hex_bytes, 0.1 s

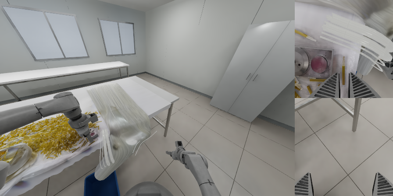R 246 847 387, -1 87 50, 100 2 -1, 119. L -411 604 357, -1 100 0, 77 1 -64, 18. Base. Camera 644, 0 54 84, 100 -1 0

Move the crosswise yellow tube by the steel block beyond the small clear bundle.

80080080080080080001C7FD80180E800800800D9F800800800
